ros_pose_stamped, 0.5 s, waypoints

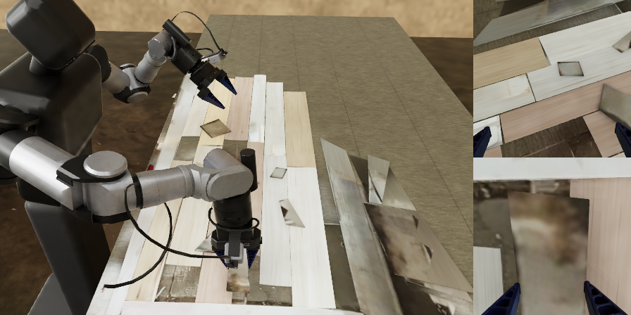R 508 -230 48, 10 -17 -98, -99 -4 -9, 53. L 433 311 238, 77 -23 -60, -29 -96 -2, 103. Camera 565 -887 875, -7 80 -59, 100 8 -1
right_pose: {position: {x: 0.5081, y: -0.2298, z: 0.0485}, orientation: {x: 0.716, y: -0.691, z: 0.096, w: 0.029}}
right_gripper: {position: 0.0530}
left_pose: {position: {x: 0.4334, y: 0.3111, z: 0.2381}, orientation: {x: 0.883, y: -0.136, z: 0.446, w: 0.060}}
left_gripper: {position: 0.1034}

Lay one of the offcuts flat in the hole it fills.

right_pose: {position: {x: 0.5267, y: -0.2388, z: 0.0290}, orientation: {x: 0.717, y: -0.690, z: 0.096, w: 0.030}}
right_gripper: {position: 0.0460}
